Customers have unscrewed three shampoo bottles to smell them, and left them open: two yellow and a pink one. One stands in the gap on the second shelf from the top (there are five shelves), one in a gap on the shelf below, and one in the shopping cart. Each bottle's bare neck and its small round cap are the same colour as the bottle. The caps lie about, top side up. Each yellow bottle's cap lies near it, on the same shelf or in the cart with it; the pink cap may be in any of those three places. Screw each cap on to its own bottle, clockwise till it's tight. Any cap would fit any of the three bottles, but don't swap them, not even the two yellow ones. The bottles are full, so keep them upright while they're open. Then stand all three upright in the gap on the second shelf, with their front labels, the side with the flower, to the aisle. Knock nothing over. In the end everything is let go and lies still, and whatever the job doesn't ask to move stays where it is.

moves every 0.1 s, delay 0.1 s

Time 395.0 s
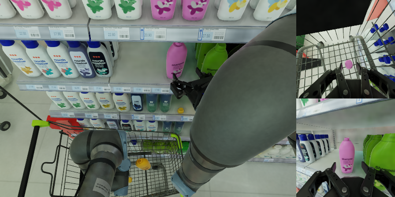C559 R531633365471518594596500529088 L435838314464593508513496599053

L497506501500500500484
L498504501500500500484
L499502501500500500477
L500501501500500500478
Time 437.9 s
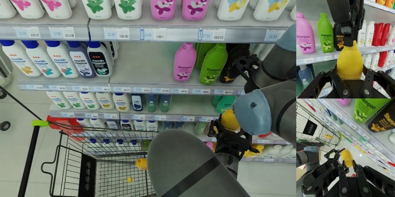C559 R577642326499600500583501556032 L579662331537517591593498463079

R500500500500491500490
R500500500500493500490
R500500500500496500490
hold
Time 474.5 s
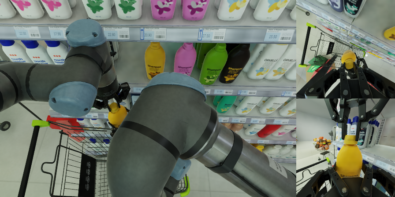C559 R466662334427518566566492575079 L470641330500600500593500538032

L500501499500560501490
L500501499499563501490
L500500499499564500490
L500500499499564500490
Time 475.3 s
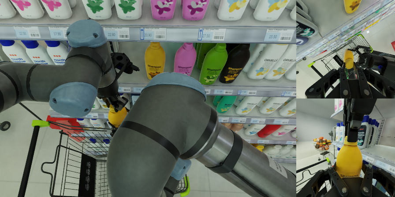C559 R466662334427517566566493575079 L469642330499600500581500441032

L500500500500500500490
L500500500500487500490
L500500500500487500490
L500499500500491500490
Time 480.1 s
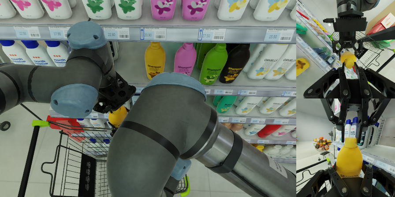C559 R466662334427517566566493575079 L470643331500600501432500427044

L499470500
L489464500500487500500
L479462502500474500500
L466469502500457500500
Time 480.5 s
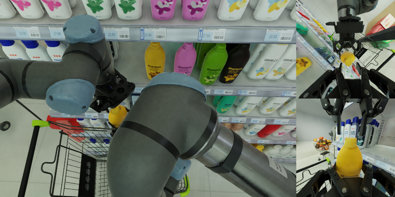C559 R466662334427517566566493575079 L469638330500600500433500425053

L457475502500444500500
R505487510500510500490 L454476501500436500500
R511474519499520500490 L455475499500431500500
R517458530499532499490 L462469496500428500500
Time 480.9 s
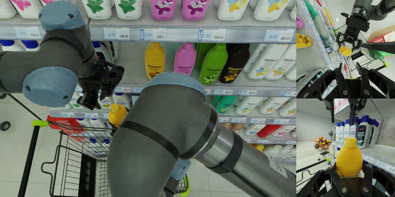C559 R466661334428518568567493573079 L460631331500600500469500405053

R521447536499540499490 L469462494500427500500
R525440540499545499490 L477455492500426500500
R527436541499548498490 L483449490500426500500
R527436543499549498490 L487449490500431500500
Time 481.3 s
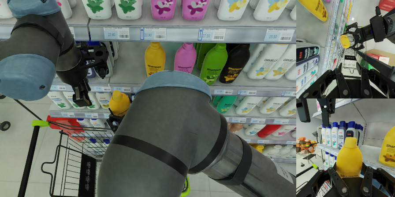C559 R469652342448519583584493554079 L453624330500600500522500402053

R526437545499550498490 L490450489500435500500
R523446549500541499490 L493463492500452500500
R519454553500533499490 L495475495500468500500
R514467557501521499490 L497485497500482500500
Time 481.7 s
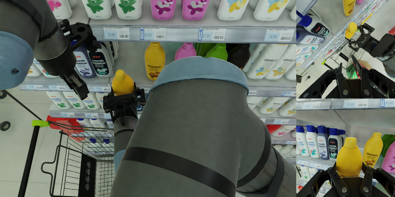C559 R476637354489522597599492513079 L449611327500600500574500432053

R512479562501513500490 L498492499500491500500
R508489564500507500490 L499496500500496500500
R506496566500503500490 L500498500
R505502562
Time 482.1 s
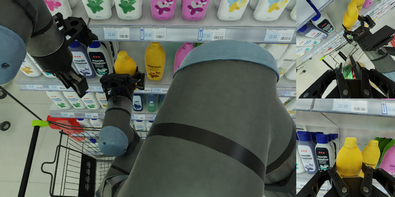C559 R479630369503521598600492499079 L449609326500600500581500441053

R504504559
R503504543
R503503529
R502503516
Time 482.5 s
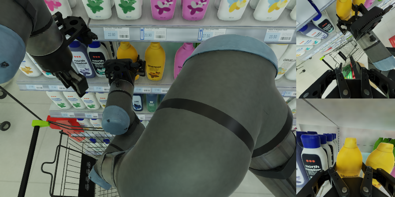C559 R479631382503521598600492499079 L449608326500600500581500442053

R501502508
R501502504
R501502502
hold
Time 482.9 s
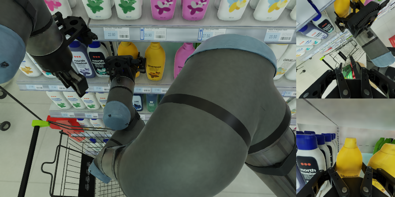C559 R480631385503521598600491499079 L449608326500600500581500441053

hold
hold
hold
hold
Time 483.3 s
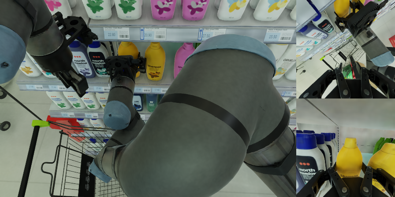C559 R480631385503521598600491499079 L449608326500600500581500441053

hold
R501500499 L515491499
R502501499500500502490 L530482499
R502502499500500503490 L551469498
R503503500500500504490 L568460498
R502503500500500503514 L579454497
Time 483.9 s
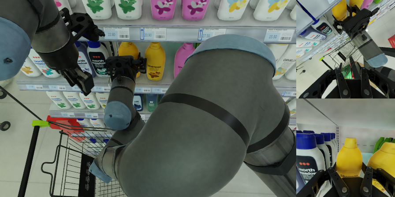C559 R480632385503521598600492499079 L455605326500600500581500441053

R502503501500500502509 L584451496
R501502500500500501509 L576455496
R501502500500500500509 L566461497
R500501486500500500509 L546472497
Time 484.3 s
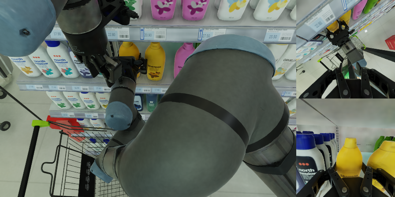C559 R480632385503521598600494499083 L474594326500600500581500441053

R500501473 L529482498
R498501452 L516490499
R497498437 L508495500
R496498428 L504497500
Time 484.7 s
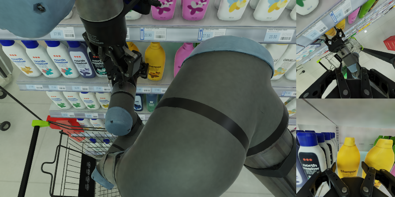C559 R481633380503521598600494498088 L483589325500600500581500441053

R496498423 L502498500
R497498432
R497498441
R498498459
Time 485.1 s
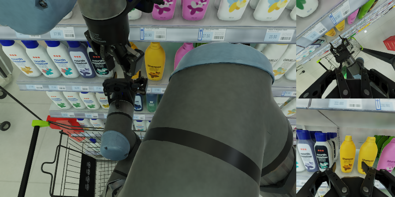C559 R480633362503521598600494498088 L484588325500600500581500441053

R499498474 L498501500
R499498486 L498501500
R499498493
R499499496
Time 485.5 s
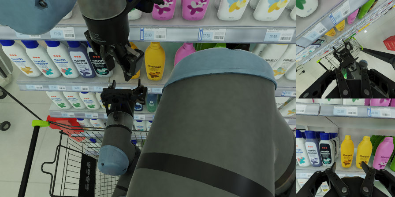C559 R480633355503521598600494498088 L484588325500600500581500441053

R499499498
hold
hold
hold
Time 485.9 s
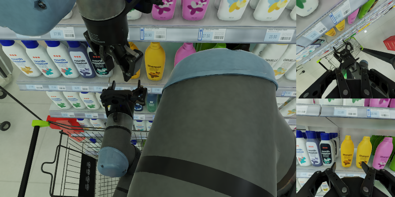C559 R480632354503521598600494498088 L483588325500600500581500441053

hold
hold
hold
hold
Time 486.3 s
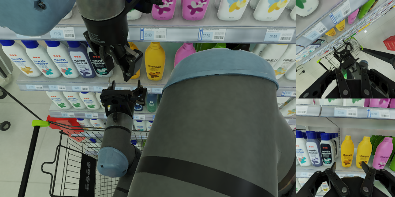C559 R480632354503521598600494499088 L483588325500600500581500441053

hold
hold
hold
hold
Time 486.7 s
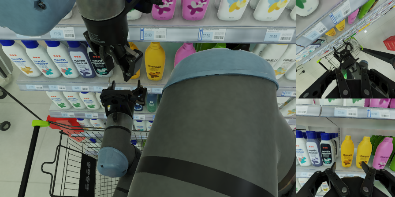C559 R479632354503521598600494499088 L483588325500600500581500441053

hold
hold
hold
hold
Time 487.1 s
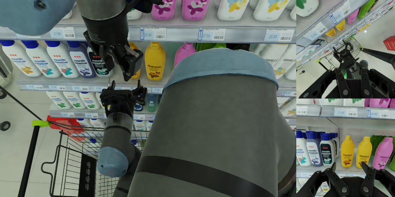C559 R479632354503521598600494499088 L483588325500600500581500441053

done
